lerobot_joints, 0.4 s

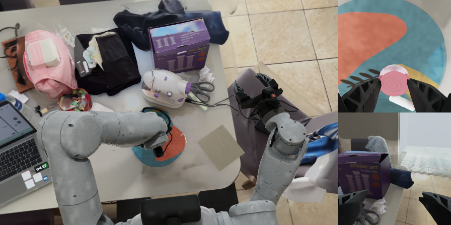R joints -93 -80 123 -127 1 49 48, 463 -305 216, 93 27 -26, 27 -96 -3, 79. L joints 144 88 -122 -113 -27 9 -33, 342 48 31, 15 5 -99, -31 95 0, 35. Camera 38 -6 1214, 32 -2 -95, -10 -99 -2
{"right_j1.pos": -93.1, "right_j2.pos": -79.8, "right_j3.pos": 123.4, "right_j4.pos": -126.9, "right_j5.pos": 1.1, "right_j6.pos": 49.0, "right_j7.pos": 48.3, "right_grip.pos": 100, "left_j1.pos": 143.6, "left_j2.pos": 88.1, "left_j3.pos": -122.3, "left_j4.pos": -112.9, "left_j5.pos": -27.3, "left_j6.pos": 8.7, "left_j7.pos": -32.8, "left_grip.pos": 44}

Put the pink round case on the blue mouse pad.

{"right_j1.pos": -93.1, "right_j2.pos": -79.8, "right_j3.pos": 123.4, "right_j4.pos": -126.9, "right_j5.pos": 1.1, "right_j6.pos": 49.0, "right_j7.pos": 48.3, "right_grip.pos": 100, "left_j1.pos": 144.2, "left_j2.pos": 88.3, "left_j3.pos": -121.9, "left_j4.pos": -112.6, "left_j5.pos": -26.7, "left_j6.pos": 8.7, "left_j7.pos": -32.4, "left_grip.pos": 69}
